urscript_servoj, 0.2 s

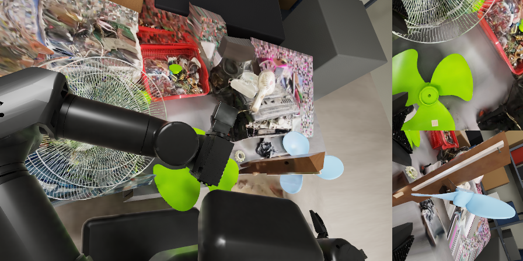R joints 92 -30 -23 -104 -83 -47 46, 78 -524 175, 98 2 -22, -5 -94 -32, 82. L joints 83 152 91 -133 162 9 86, 297 -40 285, 31 -15 -94, -42 -91 0, 82. Camera 146 196 923, 29 -36 -88, -11 -93 35
servoj([1.6089, -0.5237, -0.4013, -1.8114, -1.4422, -0.8184, 0.8103]) # right
rq_move(0) # right
servoj([1.4459, 2.6513, 1.5832, -2.3291, 2.8220, 0.1534, 1.5054]) # left
rq_move(0) # left

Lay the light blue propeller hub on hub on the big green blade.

servoj([1.5752, -0.5696, -0.3970, -1.8297, -1.4191, -0.7980, 0.7296]) # right
rq_move(75) # right
servoj([1.4456, 2.6504, 1.5826, -2.3291, 2.8225, 0.1540, 1.5051]) # left
